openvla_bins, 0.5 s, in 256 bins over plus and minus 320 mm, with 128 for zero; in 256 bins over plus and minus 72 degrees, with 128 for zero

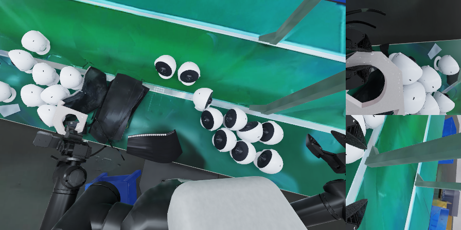R 572 64 682, -10 -70 71, 99 -13 2, 92. L -510 82 820, -64 -21 74, 39 -92 8, 22. Camera 932, -1 -17 -99

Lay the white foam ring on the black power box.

128 128 128 128 128 128 255 126 135 127 124 128 123 29
